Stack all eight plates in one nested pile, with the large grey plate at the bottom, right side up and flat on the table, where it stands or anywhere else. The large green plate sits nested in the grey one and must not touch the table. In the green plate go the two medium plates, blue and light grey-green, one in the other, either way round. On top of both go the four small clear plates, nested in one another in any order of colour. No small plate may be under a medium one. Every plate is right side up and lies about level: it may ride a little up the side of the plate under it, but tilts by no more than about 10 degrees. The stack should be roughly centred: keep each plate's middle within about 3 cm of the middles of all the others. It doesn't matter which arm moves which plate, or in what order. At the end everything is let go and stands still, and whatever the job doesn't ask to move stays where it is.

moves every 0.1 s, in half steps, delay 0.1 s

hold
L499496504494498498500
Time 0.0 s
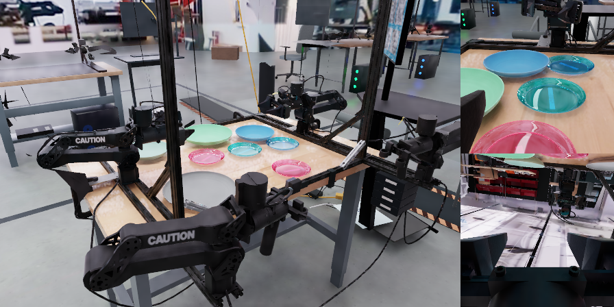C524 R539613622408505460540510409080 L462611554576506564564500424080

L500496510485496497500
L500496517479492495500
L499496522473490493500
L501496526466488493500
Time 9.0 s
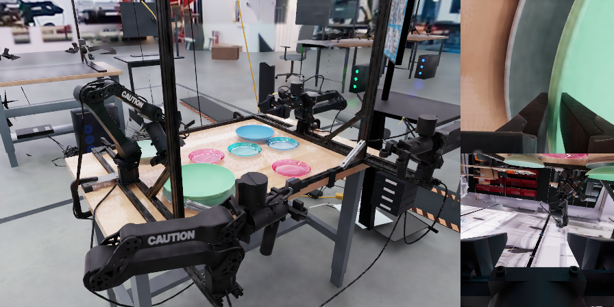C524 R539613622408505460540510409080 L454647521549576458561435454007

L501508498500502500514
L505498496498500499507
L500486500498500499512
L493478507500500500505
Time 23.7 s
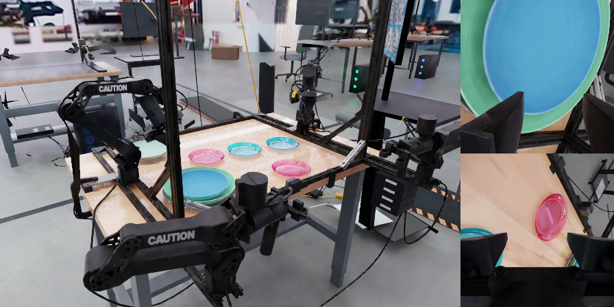C524 R586618594489574434488433426080 L455616518554576465566435461034

L500450500
L500486500
hold
hold
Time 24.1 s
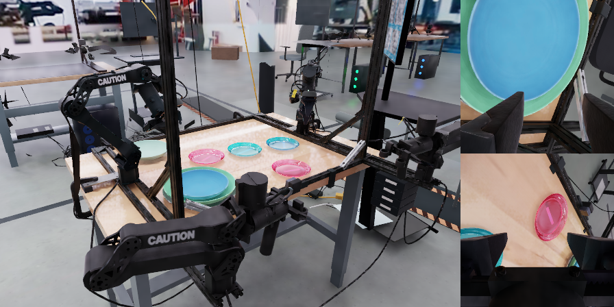C524 R586618594489574434488433426080 L455608518554576465566435462034

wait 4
L506464516499488502500
L510430531499474502500
L507446522500480500500
L501482508500492500500
hold
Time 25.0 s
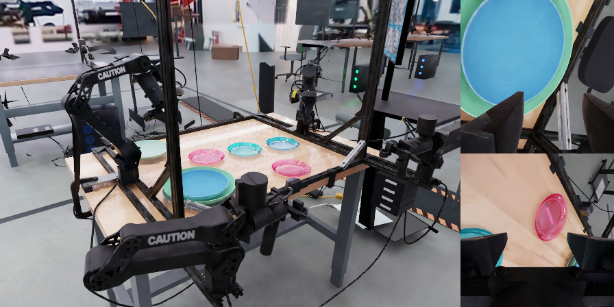C524 R586618594489574434488433426080 L457599522558576471570436470034

hold
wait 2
L500500500
L500506503499496504500
L499512509497490508500
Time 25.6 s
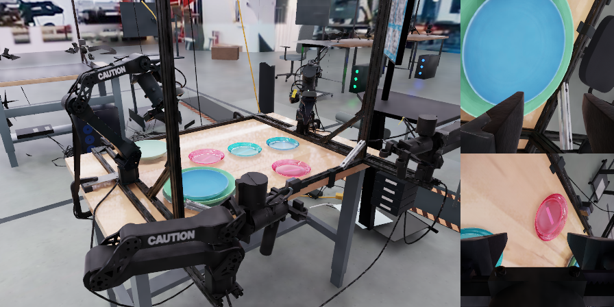C524 R586618594489574434488433426080 L457599522557577471570436470034

L496518512496484512500
L496522517495480514500
L494528518496476517500
L494532523494472518500
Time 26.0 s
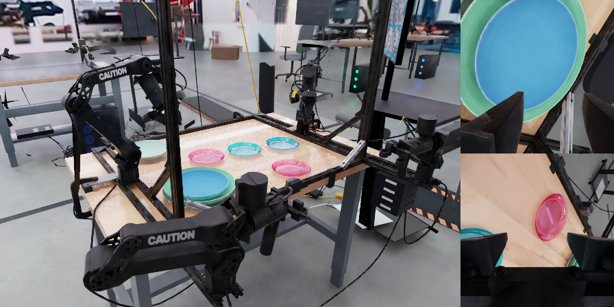C524 R586618594489574434488433426080 L456603524554581475578441480034

L491536526495466521500
L489538529495462521500
L486542530495458524500
L484544533495454524500
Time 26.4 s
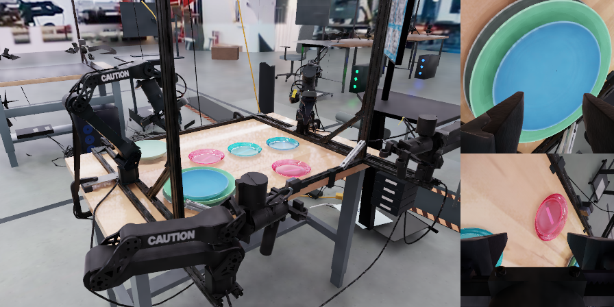C524 R586618594489574434488433426080 L454610530546587484589454502034

L483544534497452522500
L480546538498448523500
L479546536498446523500
L476544537502444521500
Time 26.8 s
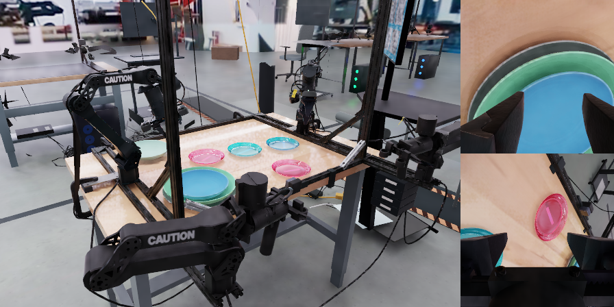C524 R586618594489574434488433426080 L450619536535594496589469533034

L473544537503440520500
L470542538507438517500
L469540537508438516500
L468538538510438514500
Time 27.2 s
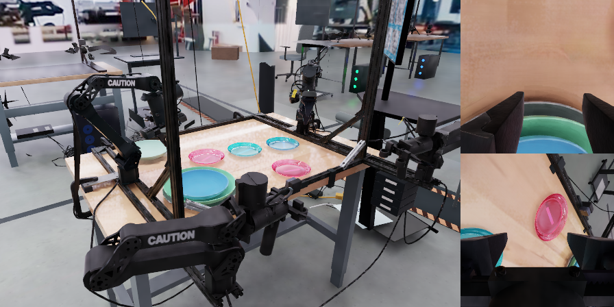C524 R586618594489574434488433426080 L444628544520597511572478566034

L467536536513440512500
L466532534516440509500
L467528533517442507500
L467524533519442504500
